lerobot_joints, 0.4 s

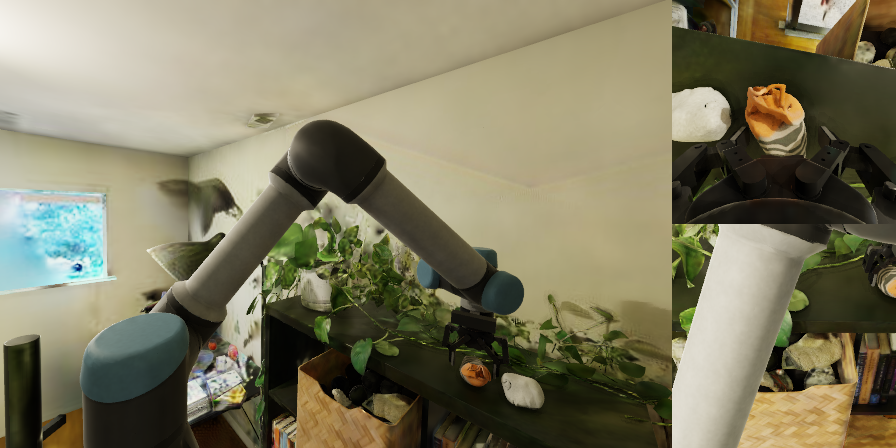R joints -213 -52 89 -127 -90 137, 640 -250 29, 0 0 -100, -17 98 0, 85. Camera -78 -440 413, 73 69 -5, 69 -72 3
{"j1.pos": -212.6, "j2.pos": -52.2, "j3.pos": 89.0, "j4.pos": -126.5, "j5.pos": -89.9, "j6.pos": 137.4, "grip.pos": 100}

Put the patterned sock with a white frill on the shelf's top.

{"j1.pos": -213.8, "j2.pos": -61.1, "j3.pos": 93.5, "j4.pos": -123.0, "j5.pos": -90.6, "j6.pos": 134.3, "grip.pos": 100}
